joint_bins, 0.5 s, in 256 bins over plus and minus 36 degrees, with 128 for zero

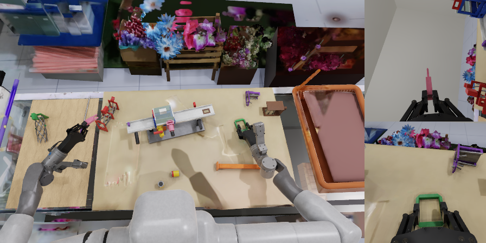R joints 41 89 -78 -112 79 -11 -14, 485 -346 33, 91 19 -38, 21 -98 2, 36. L joints -107 102 128 -99 9 -44 25, 445 348 208, 75 -65 15, -3 -26 -97, 9. Camera 41 -40 1125, 40 -1 -92, -3 -100 -1

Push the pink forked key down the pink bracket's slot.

128 128 128 128 128 128 128 127 123 115 130 132 142 127 135 0
